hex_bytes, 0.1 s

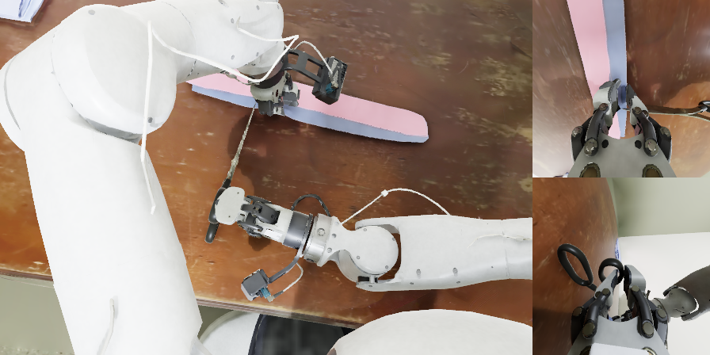R -17 756 150, -95 3 31, -1 -100 8, 10. L 85 800 340, 30 95 -8, -27 0 -96, 8. Camera 850, 7 97 25, 100 -7 0

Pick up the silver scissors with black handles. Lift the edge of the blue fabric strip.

7FD801805800800800FFF800800800800800800FFF
